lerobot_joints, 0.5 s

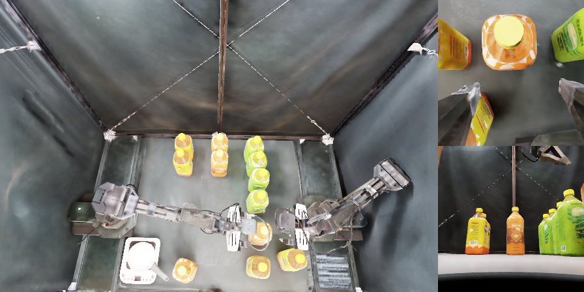R joints 35 -42 41 -20 66 45, -77 -241 247, 3 50 -87, 99 -10 -2, 69. L joints -10 18 -10 9 36 -13, -90 -123 235, -5 -72 -69, 100 -6 -1, 69. Camera -214 13 1251, 43 -1 -90, 1 -100 2
{"right_j1.pos": 35.0, "right_j2.pos": -41.7, "right_j3.pos": 40.8, "right_j4.pos": -19.6, "right_j5.pos": 66.3, "right_j6.pos": 44.6, "right_grip.pos": 100, "left_j1.pos": -9.8, "left_j2.pos": 18.3, "left_j3.pos": -10.2, "left_j4.pos": 9.0, "left_j5.pos": 36.0, "left_j6.pos": -13.2, "left_grip.pos": 100}

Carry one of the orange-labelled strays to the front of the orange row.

{"right_j1.pos": 36.6, "right_j2.pos": -39.4, "right_j3.pos": 40.7, "right_j4.pos": -19.5, "right_j5.pos": 66.6, "right_j6.pos": 45.5, "right_grip.pos": 100, "left_j1.pos": -8.9, "left_j2.pos": 18.2, "left_j3.pos": -10.0, "left_j4.pos": 10.7, "left_j5.pos": 36.7, "left_j6.pos": -13.6, "left_grip.pos": 100}
